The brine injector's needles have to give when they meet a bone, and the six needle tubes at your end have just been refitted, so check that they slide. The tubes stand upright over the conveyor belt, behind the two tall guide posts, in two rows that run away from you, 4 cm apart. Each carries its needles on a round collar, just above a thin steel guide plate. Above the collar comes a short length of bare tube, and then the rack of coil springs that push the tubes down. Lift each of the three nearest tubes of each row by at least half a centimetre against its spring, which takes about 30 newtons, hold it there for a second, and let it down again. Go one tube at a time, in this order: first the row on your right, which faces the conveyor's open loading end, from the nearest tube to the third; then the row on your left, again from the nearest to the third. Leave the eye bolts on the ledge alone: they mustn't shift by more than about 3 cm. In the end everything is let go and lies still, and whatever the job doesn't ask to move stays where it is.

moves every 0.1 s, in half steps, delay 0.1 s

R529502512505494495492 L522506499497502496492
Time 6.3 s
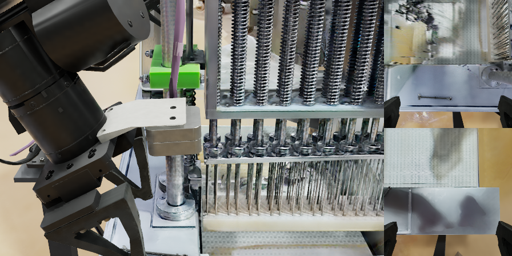C526 R490566337548588500500500400090 L491564512550587501501501400090

R555504526510488489492 L545514498491504489492
R580506537512482484500 L565522495488506486500
R568504535512484485500 L555520493487506488500
R569500542514482484492 L561514496488506484492
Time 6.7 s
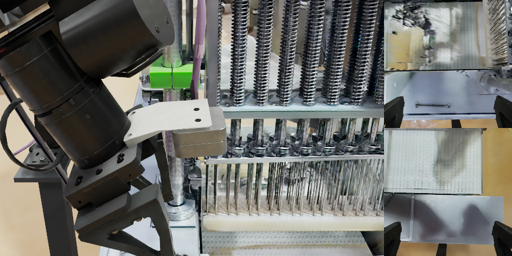C526 R497568339550586504504503400083 L497567512553585498499499400082

R572496546517482482492 L563512496487506480492
R583498556519478480500 L573516496485508478495
R569498546514482484500 L561514496486506484500
R568496550517480482492 L561514494484508482492
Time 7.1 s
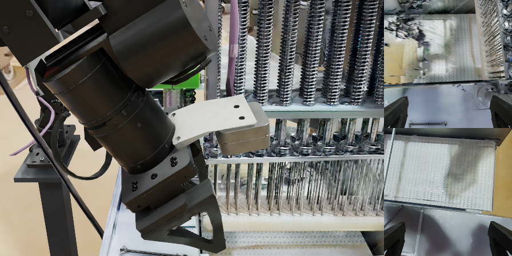C526 R507569344555583514513508401075 L505570511558581492496493400074

R569494556517478480492 L563512494485508478492
R578496567519476478500 L568518493483510478500
R563498555517480482500 L557514494486508482500
R561498559519478482492 L557512494485510480492
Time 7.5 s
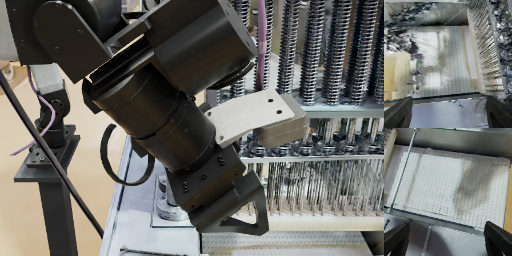C526 R517570351559577524523513403067 L513574511564576485491488401067

R562498563519476480492 L555510493485510478492
R570500576521472479495 L560516492483512476500
R552500562516478484500 L547510494487510480500
R550498565518478484492 L545510492485512480492
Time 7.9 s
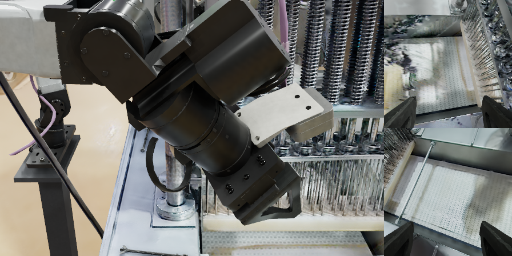C526 R526571359561571535534517407060 L521577510569569478486483402059

R549496569519476482492 L546508490485512476492
R554500580521472481500 L548514488483514476495
R554506590523468481492 L548520486483516476491
R550506592523466481492 L547516484483518474492
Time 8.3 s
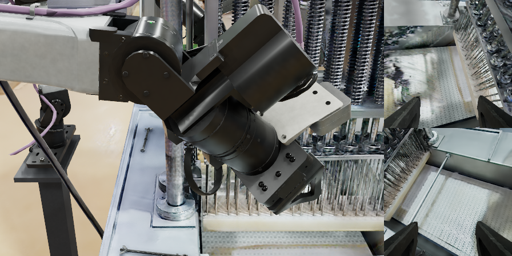C526 R534573369562563547545521413050 L526581509573562470479479404050

R545502589523468481500 L540510485486518472500
R538502592523466479492 L535508481486520472492
R534502595523464479492 L533508480486522470492
R528502589521466481495 L527508479488520472495
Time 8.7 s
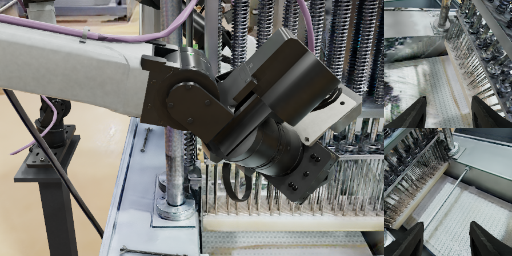C526 R540576381558554561558524423039 L532585506576552461469476408038

R522506592521464481495 L521510477487522474495
R518504593523464479500 L516508474488524472500
R513502584521466481500 L511504475489524474500
R504508589521464481500 L506508473489524474500
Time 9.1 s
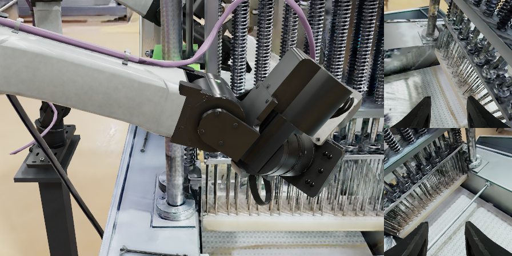C526 R544579393552544574572525435033 L534589503577542451458475413032

R500512591521462481500 L500510472490526472500
R495510582518466484500 L498508473489524476500
R487514583520462485500 L490510470491526477500
R480516586521460483500 L486508466491528475500
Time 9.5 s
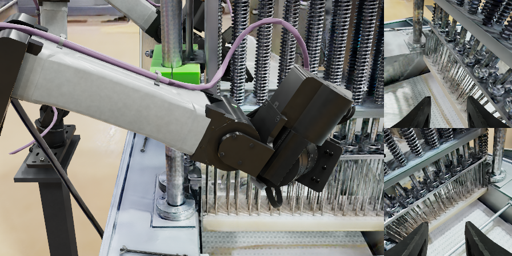C526 R545582406542534584582524449033 L534593499575532442447476419032

R482514574518464484500 L484506470493526477500
R473522577518462484500 L479510465493528477500
R465524578518460484500 L473510462493530475500
R467520566516464486500 L473508464493526479500
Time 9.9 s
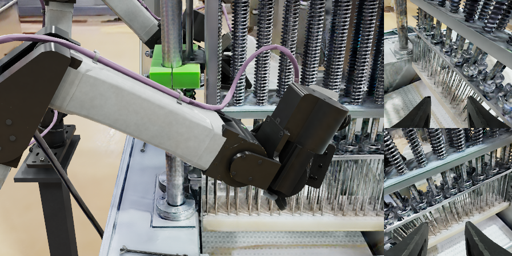C526 R543585417530525592591521465033 L532595495571523433437479426032

R458526569516462486500 L465512461493528479500
R452530568518460486500 L461508458495530477500
R456528559516464486500 L463508463495528479500
R448534560516462488500 L457510460496530481500
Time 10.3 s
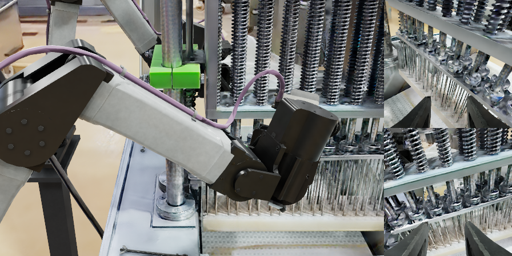C526 R538590427515517597597517482033 L528598491565515426427483433032

R442536559514460486500 L450512455497532479500
R445530551514464488500 L451510457496530481500
R443534545512464487500 L451512461496530483500
R447532537512468489500 L454508468498526484500
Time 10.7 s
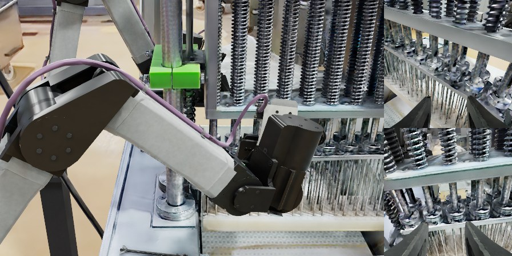C526 R531595436500510599599512499033 L522601485557509418419489443032

R450530530510470489500 L456506470498524486500
R454530526509474493500 L459508472500522488500
R461526521507478495500 L465508475499520492500
R465526518504480497500 L468508480499516494500
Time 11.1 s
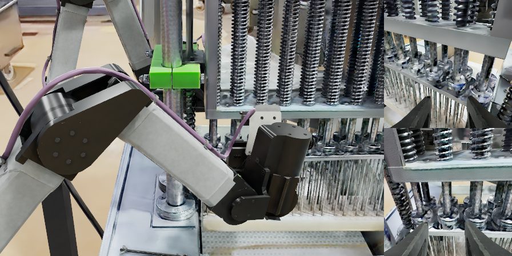C526 R525598440488506599599506512033 L516601482549505413413494451032

R470524514502484498500 L472510482499514496500
R472522512502484498500 L474512484498512498500
R474524513502486498500 L478510487498512498500
R476526511502486498500 L478510487498512498500
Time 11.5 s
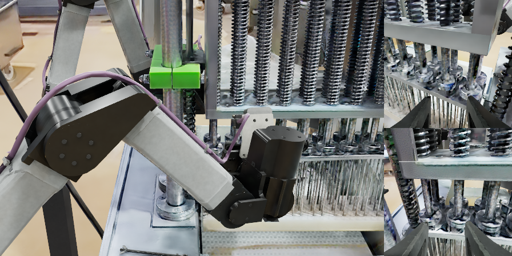C526 R522600442482504598598504518033 L514602480545504411411498455032

R476526511502488498500 L478512487498512500500
R481522509502490498500 L480512487498510502500
R485518508502492500500 L483510490497508504500
R487516506500492502500 L487508492497506504500
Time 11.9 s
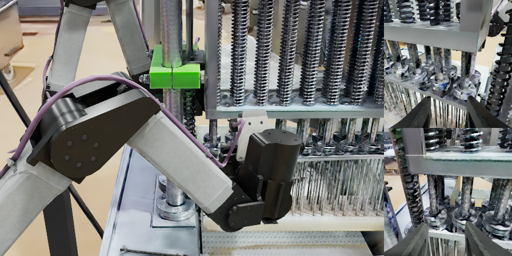C526 R520601443479503598598501521033 L512602479543503410410500457032

R489516505499494504500 L489508492497504504500
R489516505497494504500 L491510493497504506500
R489516505497496504500 L491510493497504506500
R492516503497496506500 L493508495499504506500
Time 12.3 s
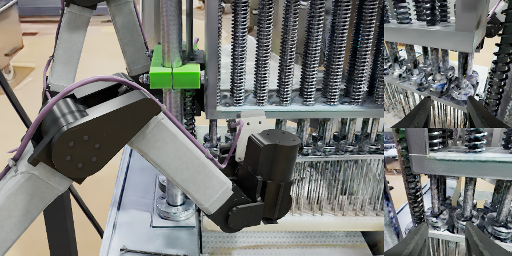C526 R519601443477503597597500523033 L511602479542502409409500458032

R496512503 L494504497
R498510500
hold
L500496500
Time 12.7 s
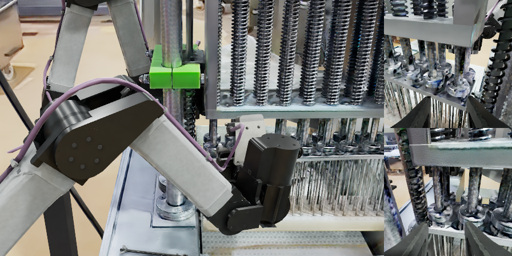C526 R519604444476503597597503524033 L510604478540503409409496459032

R500496500 L500494500
R502494500 L502492500
R502494500 L502492500
R502494500 L502494500
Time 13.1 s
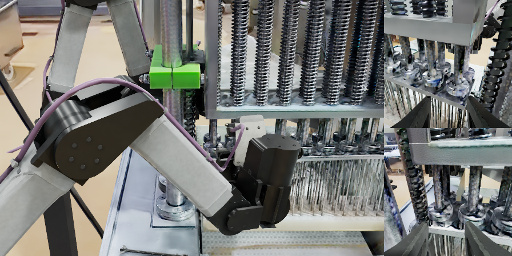C526 R518604444475503597597504524033 L510604478540503409409497460032

R502494500 L502496500
R500494500
R502494500
R502494500
R489490521502494498500
R479486537502490498500
R476486541502490498500
R476496543500490500500
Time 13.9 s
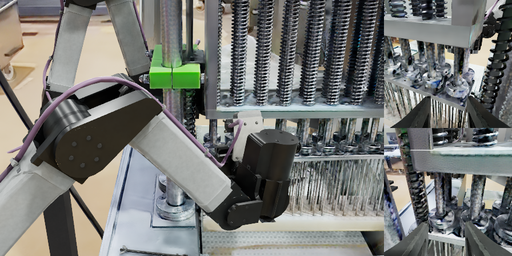C526 R517602447473503596596502527033 L510603478540503409409497460032

R483504536500492502500
R492508529497494504500
R495512525497494504500
R496514518497496506500
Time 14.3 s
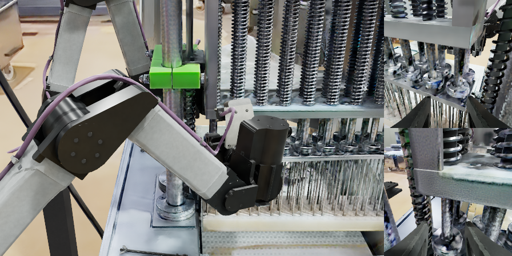C526 R514600453468503595595500532033 L510603478540503409409498460032

R496514516
R496514514497498504500
R496512518497496504500
R495510520
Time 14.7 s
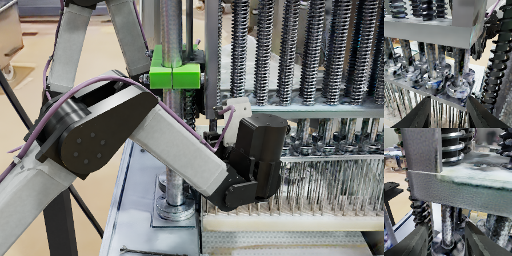C526 R513601455466503594594501534033 L510603478540503409409498460032

R494512517
R496514512
R499514506
R503514504
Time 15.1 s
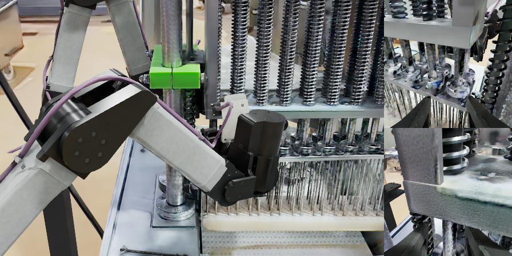C526 R511600457465503593594501535033 L510603478540503409409498460032

R504512503
R504512503
R504512503
R504512503
R504508503
R504502503
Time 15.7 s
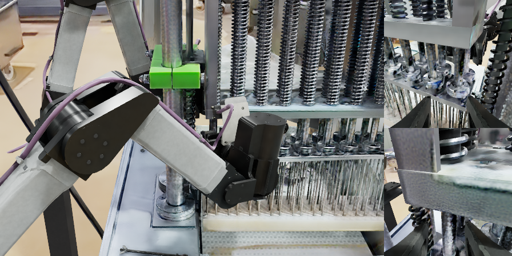C526 R512602457465503593593502535033 L510603478540503409409498460032

hold
hold
hold
R500500500500498500468
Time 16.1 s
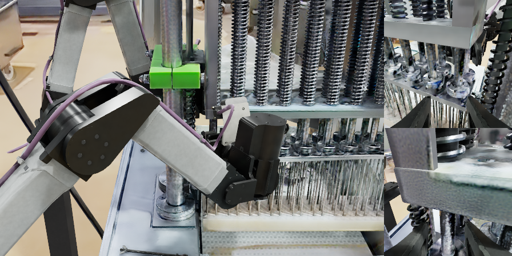C526 R512602458465503593594502535033 L510603478540503409409498460032

R500500500500498500468
R498500500500498500487
R498500500500498500489
R498500500500498500489
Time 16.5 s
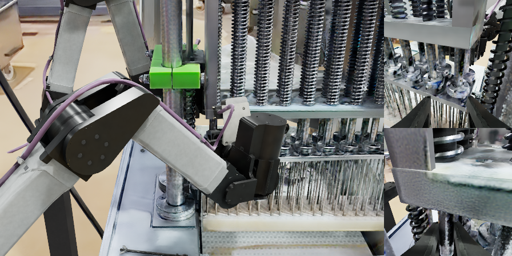C526 R512602458465503594594502535012 L510603478540503409409498460032

R498500500500498500489
hold
hold
hold
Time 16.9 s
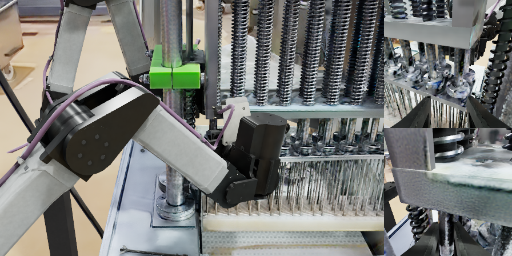C526 R512602458465503594594502535012 L510603478540503409409498460032

hold
R500482500504500499490
R502462502506500497490
R502462502506500497490
R502462502506500497490
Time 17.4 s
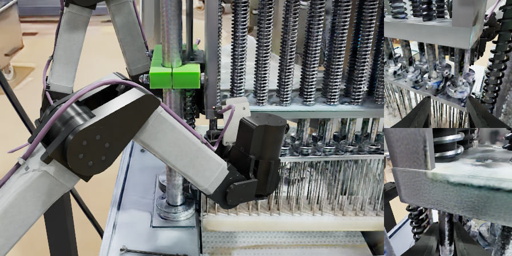C526 R512602458464503593593502536012 L510603478540503409409498460032

R502462502
R502462502
R502460502
R502460502
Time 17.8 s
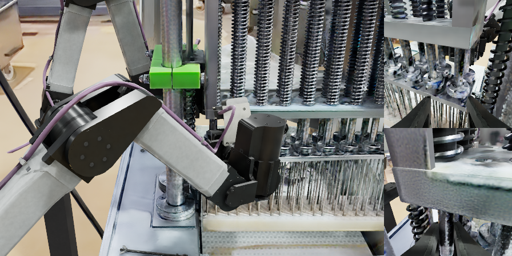C526 R512602458464502593593502536012 L510603478540503409409498460032

R502460502
R502460502
R502460502
R502460500504502497490
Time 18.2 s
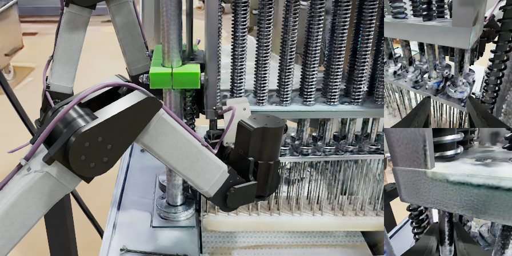C526 R512602458464502593593502536012 L510603478540503409409498460032

R502460500504502497490
R502462500504502497490
R500462500504500497490
R500464500505500495490
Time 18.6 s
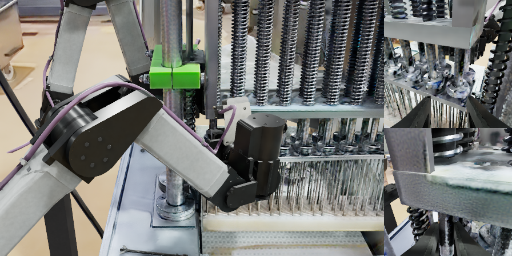C526 R512601458464502593593503536012 L510603478540503409409498460032

R500464500505500495490
R500466500505500495490
R500466500505500495490
R500468500505500495490
